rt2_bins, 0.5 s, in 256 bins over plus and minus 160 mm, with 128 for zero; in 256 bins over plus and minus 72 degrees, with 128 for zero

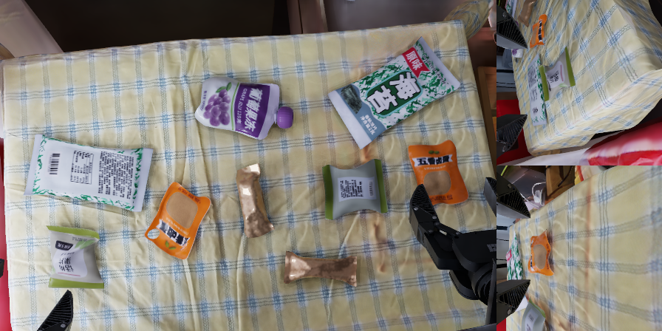R 268 -215 37, 71 0 -70, -1 100 0, 76. L 206 271 82, 63 -37 -68, 50 86 0, 79. Camera 154 38 923, 19 -2 -98, -10 -99 0

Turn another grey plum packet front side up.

0 115 128 159 128 128 128 75 128 128 128 128 128 128 65
